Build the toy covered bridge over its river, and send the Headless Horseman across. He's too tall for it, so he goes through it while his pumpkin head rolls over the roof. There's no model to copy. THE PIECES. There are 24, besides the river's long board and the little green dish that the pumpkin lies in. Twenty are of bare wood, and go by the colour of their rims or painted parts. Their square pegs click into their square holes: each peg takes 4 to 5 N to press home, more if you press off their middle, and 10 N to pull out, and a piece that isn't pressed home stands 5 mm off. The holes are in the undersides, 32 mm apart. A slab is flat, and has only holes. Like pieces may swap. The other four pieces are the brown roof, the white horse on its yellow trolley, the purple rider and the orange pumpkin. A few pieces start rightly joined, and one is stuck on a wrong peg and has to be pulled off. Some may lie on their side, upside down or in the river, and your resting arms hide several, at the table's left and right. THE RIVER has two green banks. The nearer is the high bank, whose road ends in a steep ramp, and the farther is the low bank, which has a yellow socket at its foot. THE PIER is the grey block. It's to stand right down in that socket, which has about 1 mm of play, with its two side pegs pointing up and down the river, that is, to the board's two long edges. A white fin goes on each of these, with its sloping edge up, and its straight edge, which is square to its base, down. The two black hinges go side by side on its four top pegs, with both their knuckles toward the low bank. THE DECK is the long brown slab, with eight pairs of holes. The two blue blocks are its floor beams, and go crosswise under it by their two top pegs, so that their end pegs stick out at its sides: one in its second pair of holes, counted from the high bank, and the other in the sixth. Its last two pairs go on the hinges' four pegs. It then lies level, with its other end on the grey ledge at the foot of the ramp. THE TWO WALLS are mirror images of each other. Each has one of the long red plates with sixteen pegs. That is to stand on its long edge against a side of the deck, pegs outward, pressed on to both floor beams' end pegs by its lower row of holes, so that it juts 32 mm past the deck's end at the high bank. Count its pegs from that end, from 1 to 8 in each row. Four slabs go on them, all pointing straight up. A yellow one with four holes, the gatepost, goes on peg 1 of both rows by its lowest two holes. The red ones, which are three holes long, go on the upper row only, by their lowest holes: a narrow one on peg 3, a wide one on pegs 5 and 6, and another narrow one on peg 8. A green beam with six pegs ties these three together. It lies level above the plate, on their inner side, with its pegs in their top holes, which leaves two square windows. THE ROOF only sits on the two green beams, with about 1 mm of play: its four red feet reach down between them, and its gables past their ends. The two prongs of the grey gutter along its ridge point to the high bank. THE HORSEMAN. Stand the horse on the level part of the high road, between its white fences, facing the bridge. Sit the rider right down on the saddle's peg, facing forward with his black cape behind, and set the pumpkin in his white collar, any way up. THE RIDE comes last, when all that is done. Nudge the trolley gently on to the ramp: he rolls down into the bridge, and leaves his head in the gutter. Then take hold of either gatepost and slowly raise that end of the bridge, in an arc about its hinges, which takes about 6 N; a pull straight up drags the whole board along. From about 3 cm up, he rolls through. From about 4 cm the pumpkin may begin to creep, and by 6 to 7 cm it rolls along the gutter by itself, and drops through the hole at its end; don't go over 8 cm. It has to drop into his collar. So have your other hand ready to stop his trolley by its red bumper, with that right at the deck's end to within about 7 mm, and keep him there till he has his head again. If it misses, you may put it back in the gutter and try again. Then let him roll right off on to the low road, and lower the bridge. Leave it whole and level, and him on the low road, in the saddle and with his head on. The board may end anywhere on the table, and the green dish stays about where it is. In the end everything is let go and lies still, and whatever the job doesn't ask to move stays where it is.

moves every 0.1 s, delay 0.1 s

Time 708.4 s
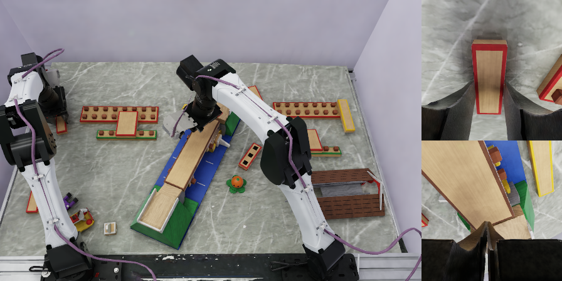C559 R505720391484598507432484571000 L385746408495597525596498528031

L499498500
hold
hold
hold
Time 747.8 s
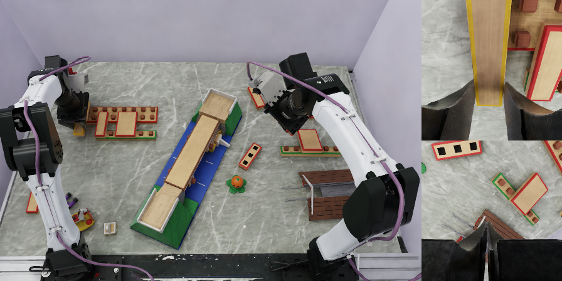C559 R558700375485592535565483574000 L405740399502597524600498502032

L502493501
L502492502
L502493502
L501495502
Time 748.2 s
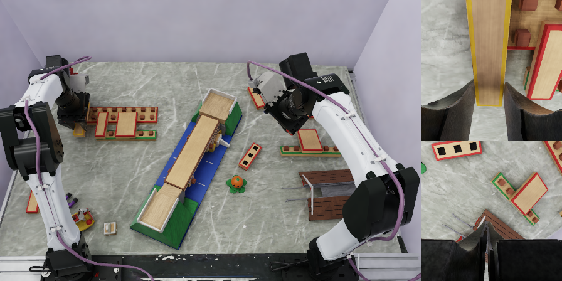C559 R558700375485592535565483574000 L405739399501597522600499502032

L501496502
L499497503
L499497503
L499497503
L498497503
L498497503
L499497503
L499498502
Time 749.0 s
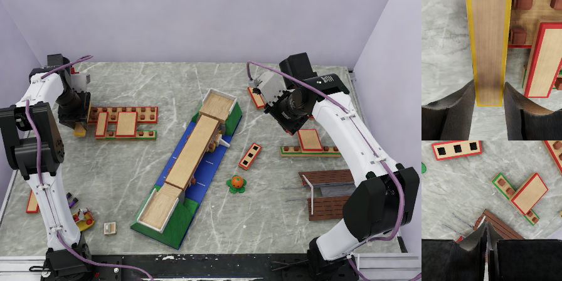C559 R558700375485592535565483574000 L405739399501597523600499501032

L499499501
hold
hold
hold
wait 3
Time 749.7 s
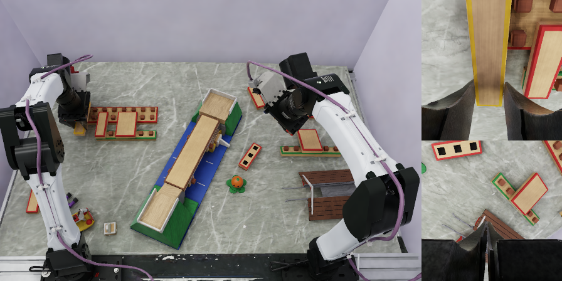C559 R558700375485592535565483574000 L405738400501597523600499501032

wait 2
L497499498
L495499497500499500490
L495499497
L497499498
L497499498
L497499498
L497499498
L497499498
L498499498
L499499498
hold
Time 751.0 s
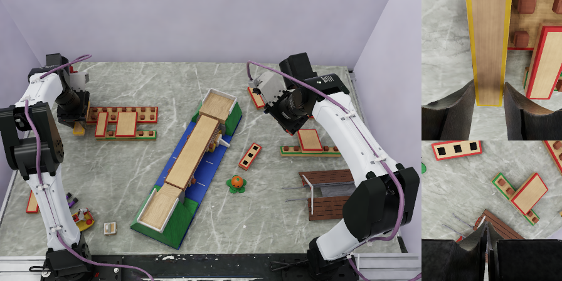C559 R558700375485592535565483574000 L405738400500597524600499502032

hold
hold
hold
hold
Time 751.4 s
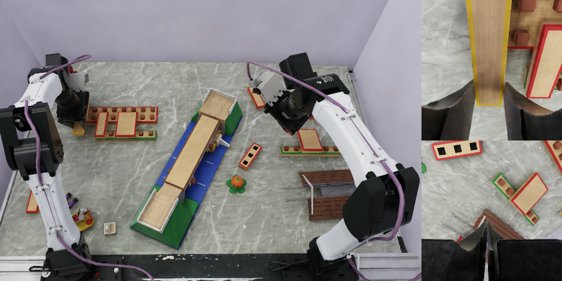C559 R558700375485592535565483574000 L405738399500597524600499502032

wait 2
L500502499
L500503499
L500504499
L500503501
L500503502
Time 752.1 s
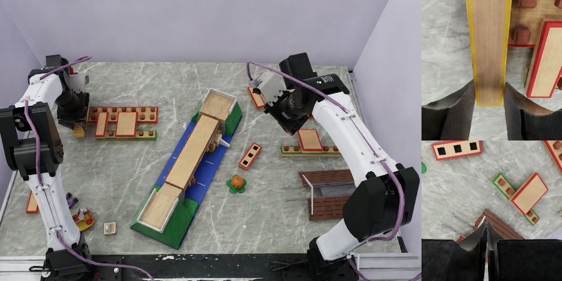C559 R558700375485592535565483574000 L405739398501597523600499502032

L500503502
L500504502
L500504501
L500503501
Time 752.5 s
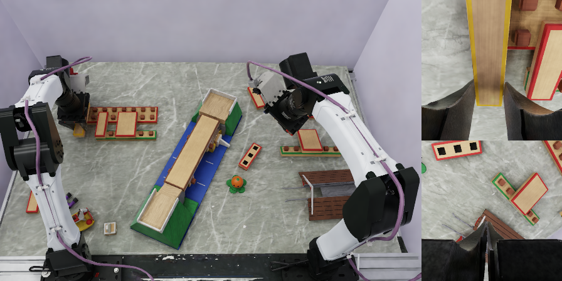C559 R558700375485592535565483574000 L405740399500597524600499502032

L500503501
L500502501
L500502501
L500502501
L500502501
L500502501
L500502501
L500502501
L500502500
L500502500
L500502500
L500502500
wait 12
L500502500500500500515
L500502500500500500515
L500501500500500500515
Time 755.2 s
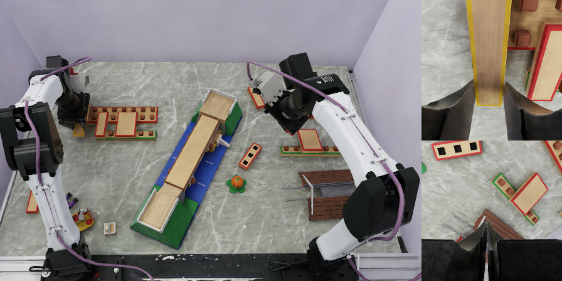C559 R558700375485592535565483574000 L405740400500597525600499501044

L501501498
L501502497
L501502496
L501501497
L502489490496500499500
L503477485494501499500
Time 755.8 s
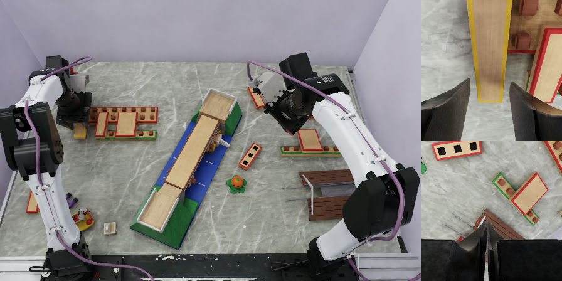C559 R558700375485592535565483574000 L405740399500597525600499501046

L503464488495504500500
L503451497499508502500
L501457510502516504500
L500469516502522506500
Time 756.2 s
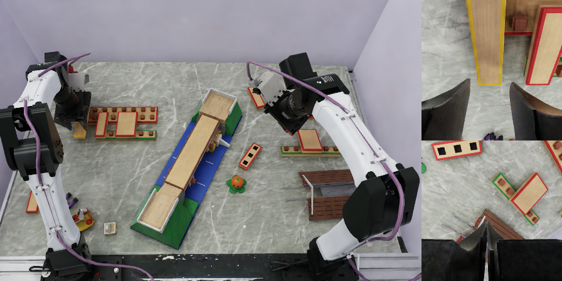C559 R558700375485592535565483574000 L404733398501598520600500496046

L502481518501527506460
L504493518499530507460
L506502516496531507466
L506502516496531507495
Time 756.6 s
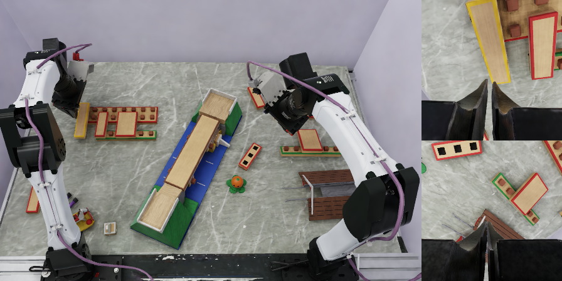C559 R558700375485592535565483574000 L404729404501598522596505472000

L505499518497531507500
L505496518498531507500
L505496519499530507500
L505497520499529507500
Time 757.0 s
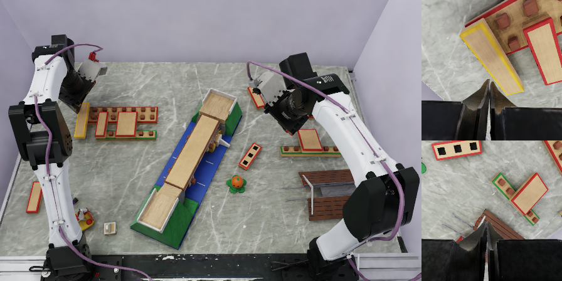C559 R558700375485592535565483574000 L404730411501598520584510446000

L505503517499523505500
L505507512499517504500
L505508506498511503500
L505507504499507502500
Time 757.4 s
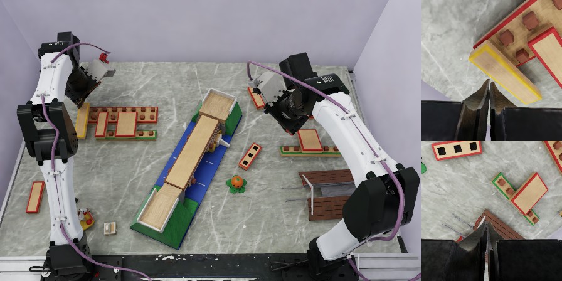C559 R558700375485592535565483574000 L405733416501598519572512432000

L505506503500505501500
L505505503501503501500
L505505503
L505505503
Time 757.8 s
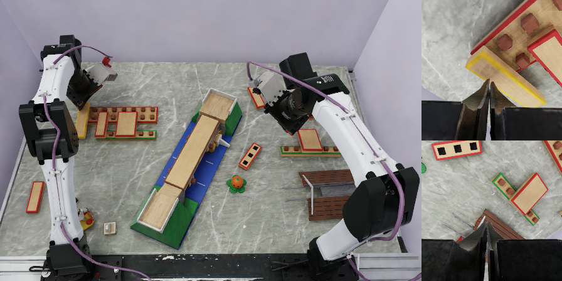C559 R558700375485592535565483574000 L405736415502598517570511430000

L504503505
L505501504
L505500503
L505500503
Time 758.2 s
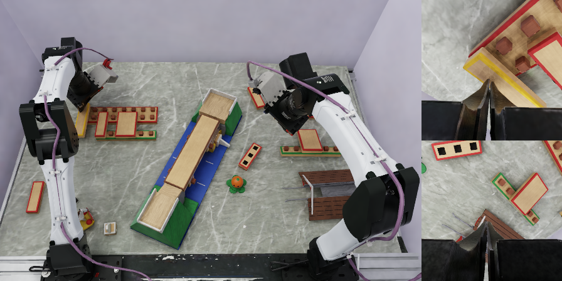C559 R558700375485592535565483574000 L405737416501598518570512430000

L505499503
L505499503
L505499503
L505500503
L505499503
L505499503
L507507500499501499500
L508515497497501499500
L509521495495501498500
L509523495495501498500
L510528493494501497500
L510532492493501497500
L511535491492501497500
L511538489491501497500
L512541488491501496500
L512544487490501496500
L512545486489501495500
L512545486489501495500
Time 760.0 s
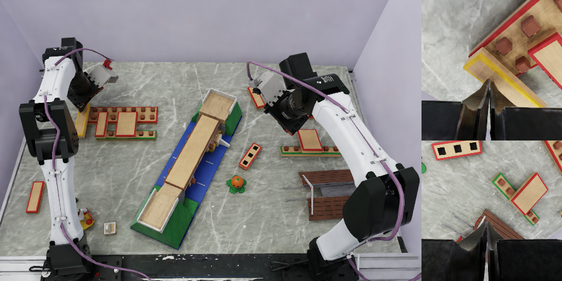C559 R558700375485592535565483574000 L405737416501598518570513430000

L512544486489501495500
L512544486489501495500
L512544486489501495500
L512544486489501495500
L513544486489501495500
L512544486489501495500
L512544486489501495500
L512544486489501495500
L512544486489501495500
L512544486489501495500
L512544486489501495500
L512544486489501495500
L512544486489501495500
L512544486489501495500
L512544486489501495500
L512544486489501495500
L512544486489501495500
L500500500500500500500
hold
L500500500
L501500499
L501499499
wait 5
L504490501500501500500
L507481503501502500500
L506482503
L506485503
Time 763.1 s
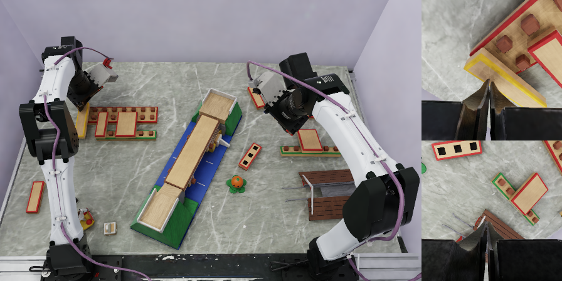C559 R558700375485592535565483574000 L404734417500598520570514430000

L507493499
L507496499
L507495500
L507495500
